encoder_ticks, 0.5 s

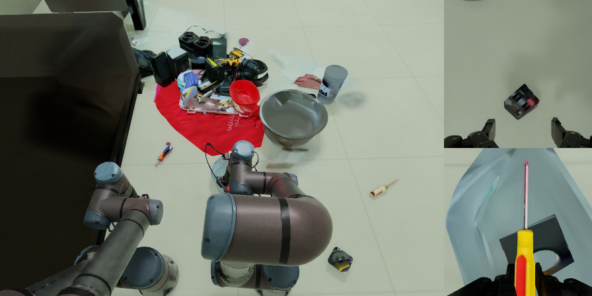R joints 89 -90 142 -141 -81 173, 349 -57 30, -1 15 -99, 7 -99 -15, 27. L joints 88 -115 152 -126 -90 -12, 244 325 59, 0 0 -100, -15 99 0, 71. Camera -135 -47 1066, 56 2 -83, 1 -100 -2
3056,1020,3661,446,1123,4015,27,3054,741,3772,610,1027,1914,71

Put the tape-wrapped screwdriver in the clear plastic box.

3056,975,3641,510,1123,4016,32,3054,741,3772,610,1027,1914,72
